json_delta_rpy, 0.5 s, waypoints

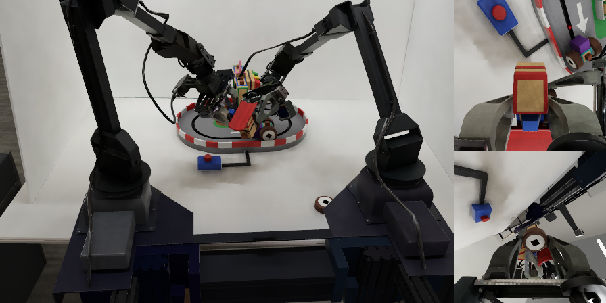R 274 -16 163, -81 47 -36, -59 -61 53, 51. L 255 39 178, 15 -44 -88, 81 -46 37, 31. Camera -723 124 713, 84 -6 -55, -7 -100 0

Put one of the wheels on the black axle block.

{"right": {"position": {"x": 0.9, "y": 0.7, "z": 0.0}, "rotation": {"roll": 0.1, "pitch": 0.5, "yaw": 0.0}, "grip": 1.00}, "left": {"position": {"x": 1.2, "y": 0.4, "z": 0.2}, "rotation": {"roll": -0.1, "pitch": -0.2, "yaw": 0.2}, "grip": 0.00}}
